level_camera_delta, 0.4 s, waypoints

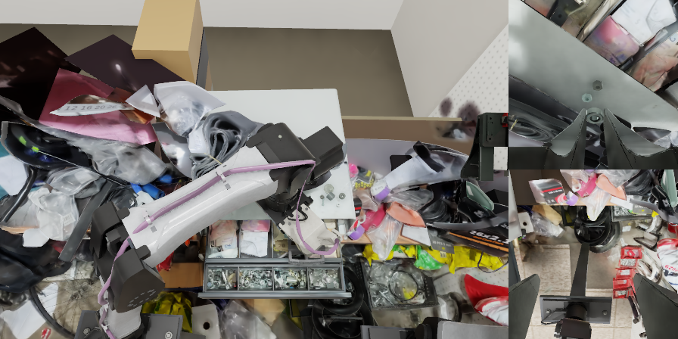R 407 486 260, 0 87 49, 100 1 -1, 87. L 28 621 262, 3 100 5, -76 5 -64, 15. Camera 1953, 1 88 47, 100 -1 0

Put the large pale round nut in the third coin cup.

R500500500500500500500 L505495503501500499494
